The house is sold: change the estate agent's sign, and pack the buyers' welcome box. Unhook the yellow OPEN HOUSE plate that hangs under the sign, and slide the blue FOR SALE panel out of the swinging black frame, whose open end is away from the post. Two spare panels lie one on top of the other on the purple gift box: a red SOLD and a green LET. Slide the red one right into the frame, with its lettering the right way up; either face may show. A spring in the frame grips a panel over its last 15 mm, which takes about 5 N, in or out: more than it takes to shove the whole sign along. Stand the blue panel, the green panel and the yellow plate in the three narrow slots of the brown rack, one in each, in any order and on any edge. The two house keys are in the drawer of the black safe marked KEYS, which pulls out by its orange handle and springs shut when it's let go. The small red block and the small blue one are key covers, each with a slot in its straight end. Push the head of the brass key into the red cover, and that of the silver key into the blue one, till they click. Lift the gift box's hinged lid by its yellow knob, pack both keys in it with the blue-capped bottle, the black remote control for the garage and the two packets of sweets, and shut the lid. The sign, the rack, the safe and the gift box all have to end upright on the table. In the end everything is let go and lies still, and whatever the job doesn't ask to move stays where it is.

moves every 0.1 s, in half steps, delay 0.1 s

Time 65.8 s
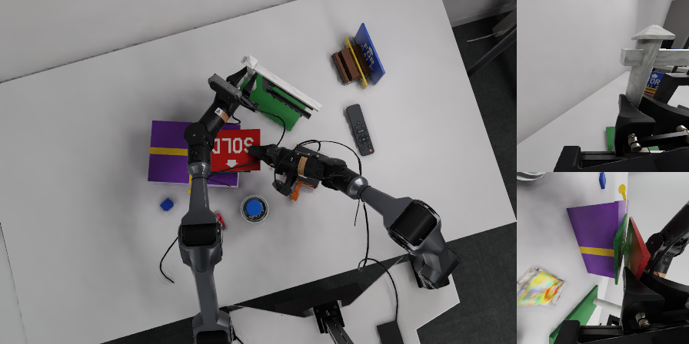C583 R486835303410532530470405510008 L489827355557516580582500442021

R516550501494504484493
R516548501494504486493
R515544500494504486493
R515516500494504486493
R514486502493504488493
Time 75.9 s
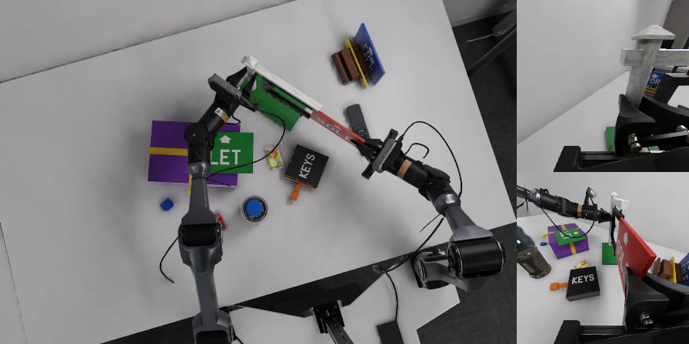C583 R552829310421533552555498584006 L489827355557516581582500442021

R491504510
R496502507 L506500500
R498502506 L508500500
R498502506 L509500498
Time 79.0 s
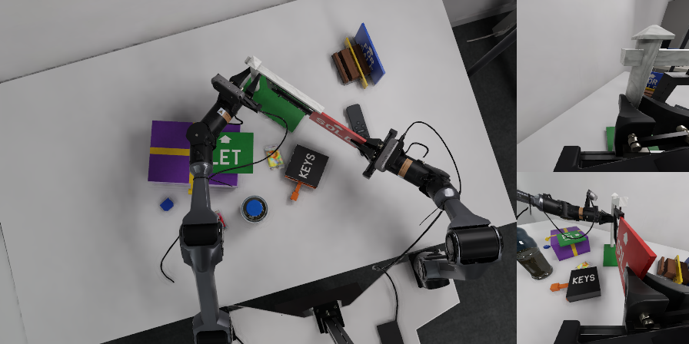C583 R553832310419528551553502585006 L491827354559516579580500441021

R504496495 L493500502
R504498495 L496500501
R504498495
R504498495
R501498496
R501498496
hold
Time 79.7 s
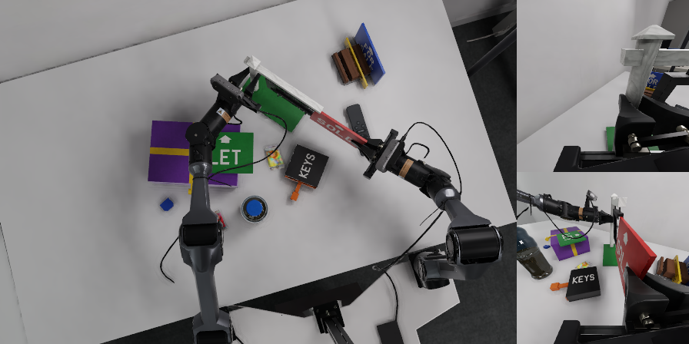C583 R553832310419528551554502584006 L491827354558516580581500441021

hold
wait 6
R508500494
R516500488
R521500485
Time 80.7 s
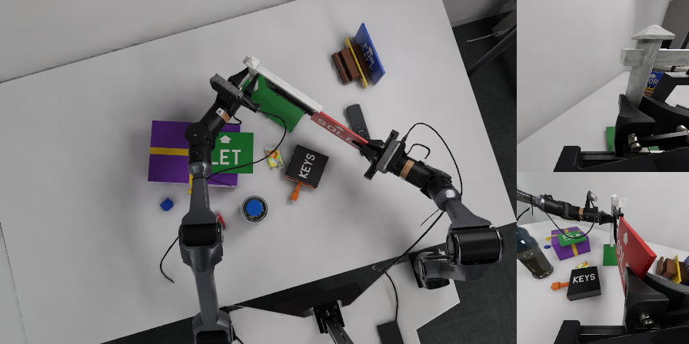C583 R554832309419528551553502584006 L491827354558516580581500441021

R515500490
R512500493
R512502493
R513502491
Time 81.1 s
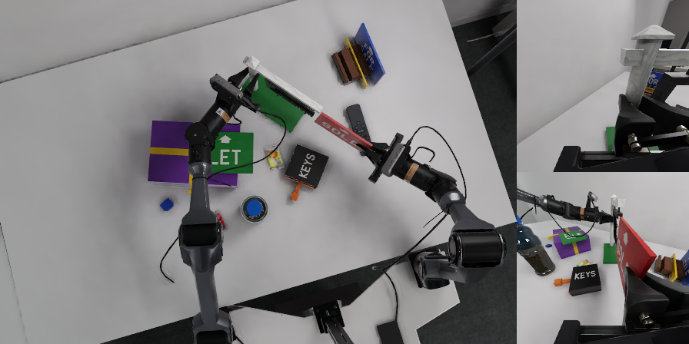C583 R557832307418528551553502585006 L491827354558516580581500441021

R513502489
R515500490
R510500493
R505500497
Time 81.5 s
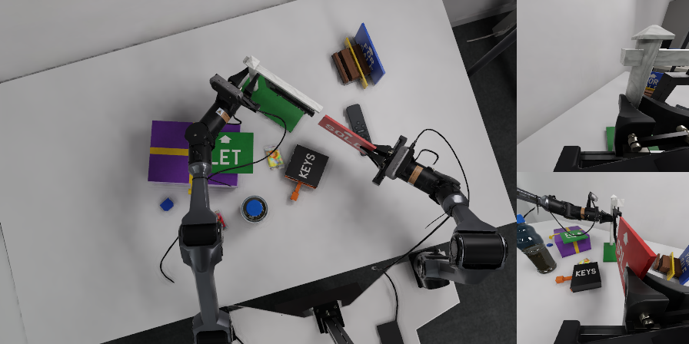C583 R559832306418528551553502585006 L491827354558516580581500441021

hold
hold
hold
R501500502510504494495
R499500504520508489495
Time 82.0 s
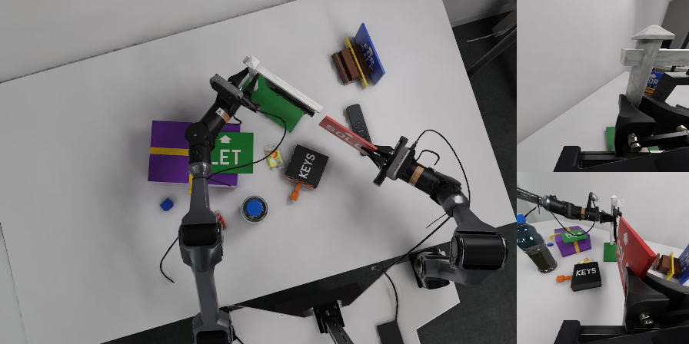C583 R559832305418527551553500585006 L491827354558516580581500441021

R493500509518508488495
R492500514510506493495
R490502514504504495495
R489502516
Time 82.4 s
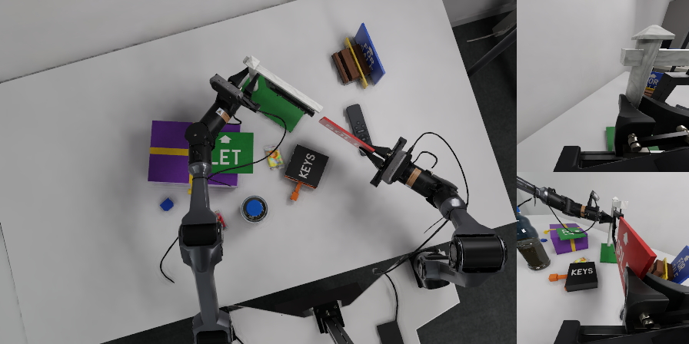C583 R558831306421527555555491583006 L491827354558516580581500441021

R487502517
R488500520
R493502517
R497504512
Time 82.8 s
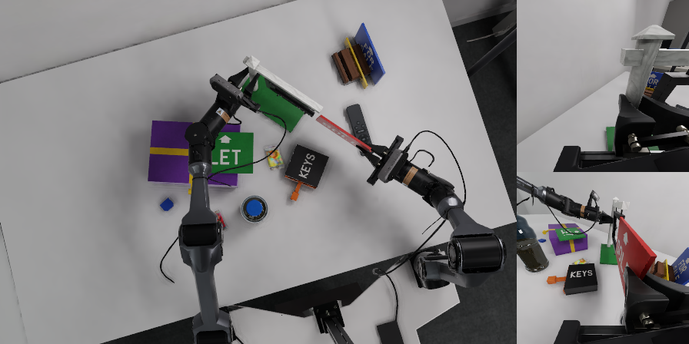C583 R556831307421526555555490583006 L491827354558516580581500441021

R499506510
R500508508
R500506508
R500506508
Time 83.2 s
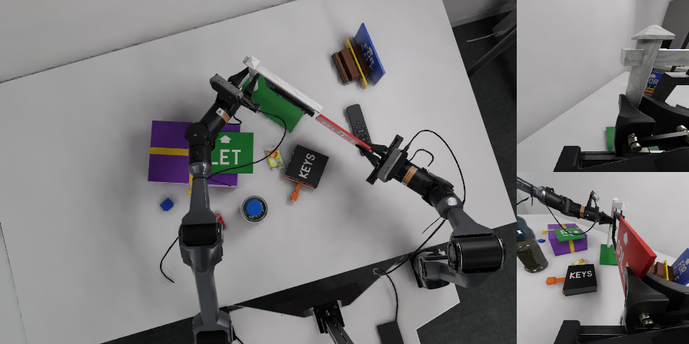C583 R556831307421526555555490583006 L491827354558516580581500441021

R500506508
R500504506
hold
hold
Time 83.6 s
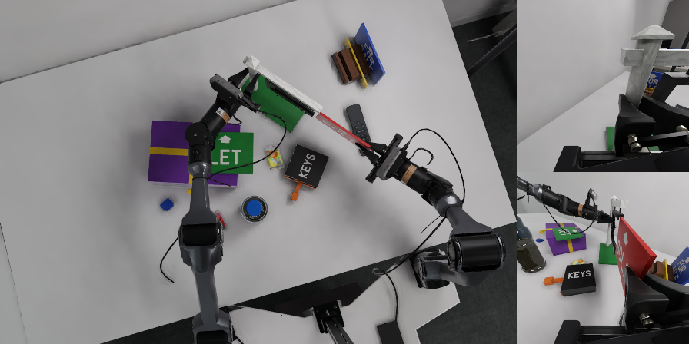C583 R556831308422527556556490583006 L491827354558516580581500441021

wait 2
R497500503
R494500507
R491500508
R489500509
R492504506
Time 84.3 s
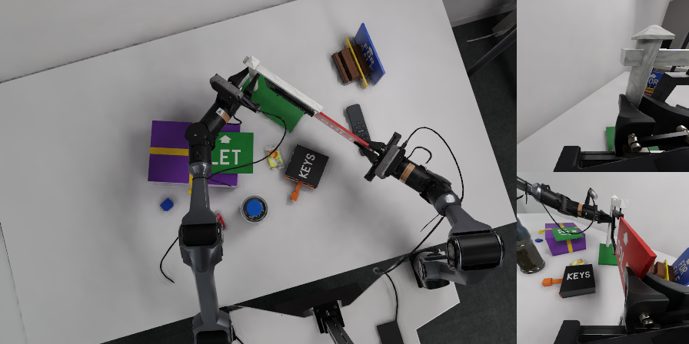C583 R554831309422527556555490583006 L491827354558516580581500441021

R496506505
R497506503
R497502503
R495500505
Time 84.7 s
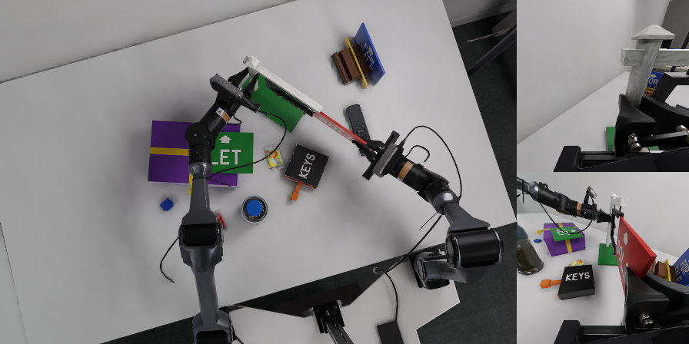C583 R554832310422527556556491583006 L491827354558516580581500441021

R493500504
R490500507
R487498509
R490498506
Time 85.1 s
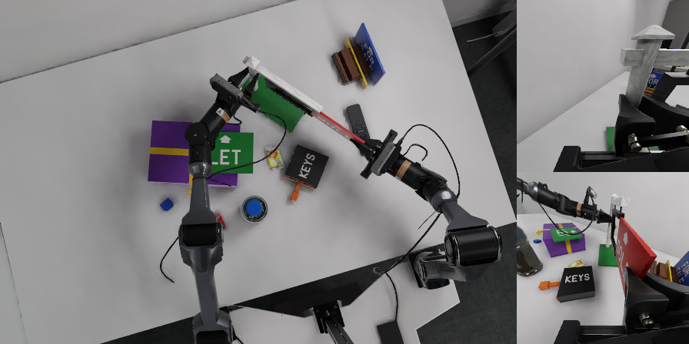C583 R552832311422527556555491583006 L491827354558516580581500441021

R495500503
hold
hold
hold
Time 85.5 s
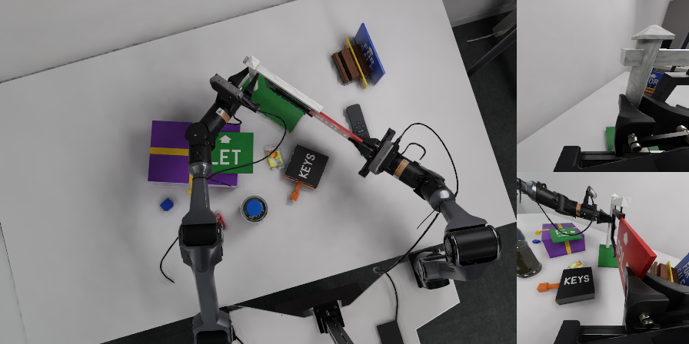C583 R551832312422527556556491583006 L491827354558516580581500441021

R490492507499500498495
R478486512493502494495
R457486525491502495495
R443486534490502499495
R433490539491502504495 L508500500
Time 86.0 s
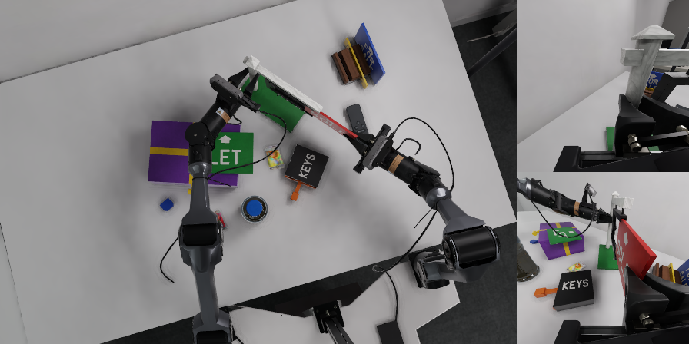C583 R545831315423532555555491583006 L491827354558516580581500441021

R428492542490500506495 L515500498
R450494529493500504495 L513500499
R448494529495500505495 L524500496
R441494533494500507495 L537500496
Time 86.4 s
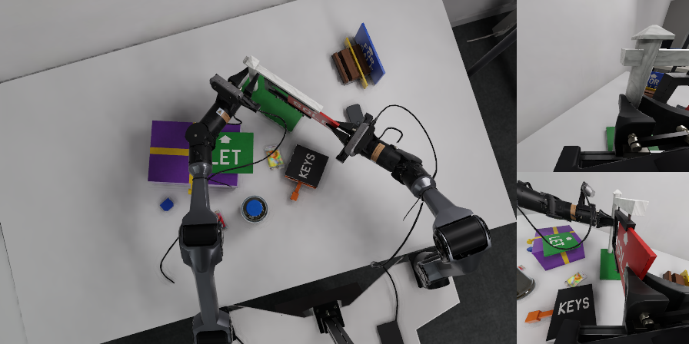C583 R535830321422533554556496583006 L490827354557516580582500442021

R453494528495500505495 L537500496
R460494522496500505495 L546500492
R463494519 L557500491500506500490
R463494521 L557500489500508500490
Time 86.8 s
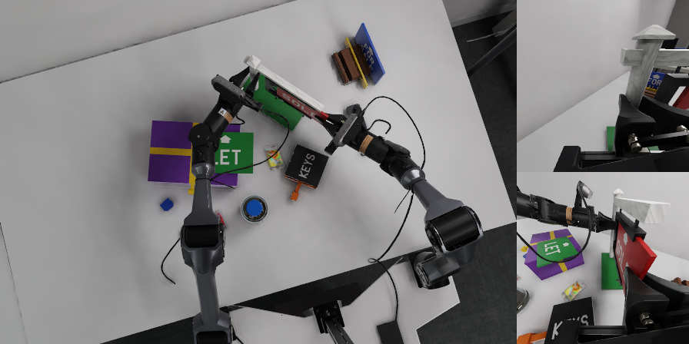C583 R529831326422532554556499583006 L491827355554517582584500445021

R461492520 L559500490500508500490
R459490520 L560500488501510498490
R455490520 L565500483501514498490
R463492512 L574500482501518498490
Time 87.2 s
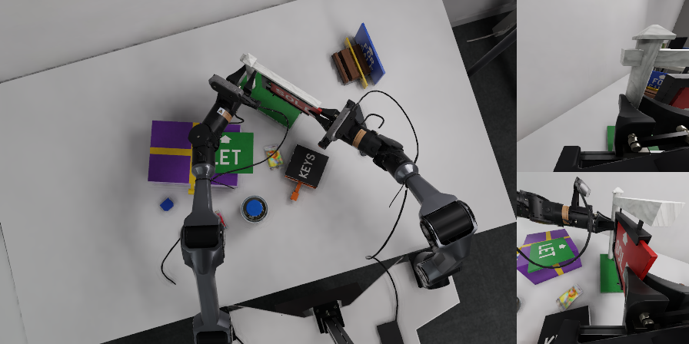C583 R525831330422533554556497583006 L487827357549518585587500450021

R474492505496500505494 L585500478501520498490
R485492500496502505494 L579500477501524498490
R490492497496502505494 L571500478501524498490
R491492495496500505494 L562500480501524496490
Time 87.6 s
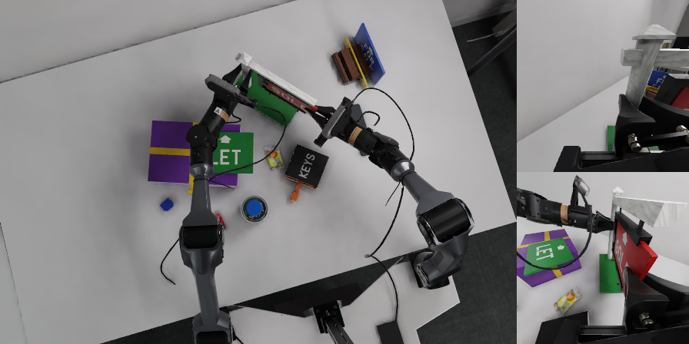C583 R523831330422533554556497583006 L486827357548518586587500451021

R493492496496500505494 L559500482501524496490
R497492497496502505494 L555498482501522496490
R501492496496502505494 L549498483501522496490
R501494496 L544500483501520496490
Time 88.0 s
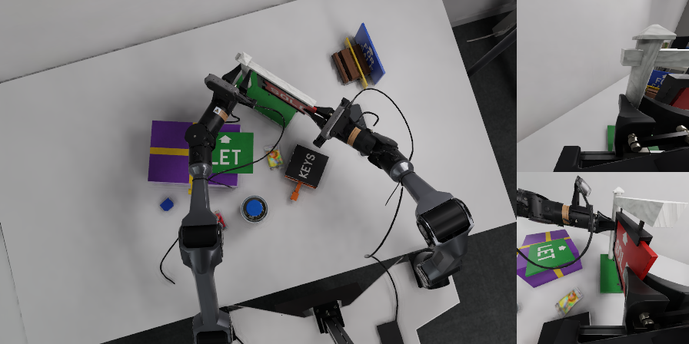C583 R522831330422533553555497583006 L485827357549518585587500450021

R504494495 L540498484501520496490
R504494493 L533500485501520496490
R506494493 L533498485501518496490
R505494495 L533500485501518496490
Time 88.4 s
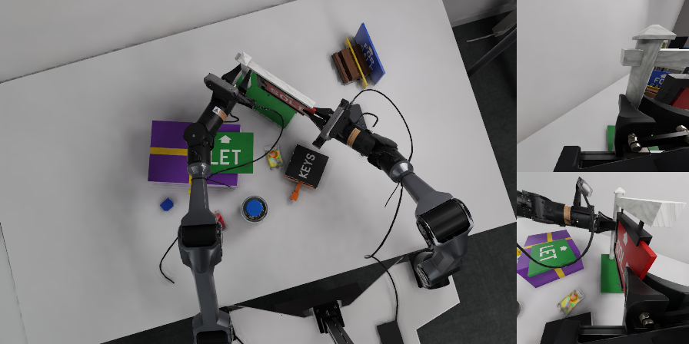C583 R522831329421532553555498583006 L486827357551518584585500448021

R507494498 L533500486501516496490
R507494498 L533498486501516496490
R507494498 L533498486501514496490
R506494500 L533500486501514496490
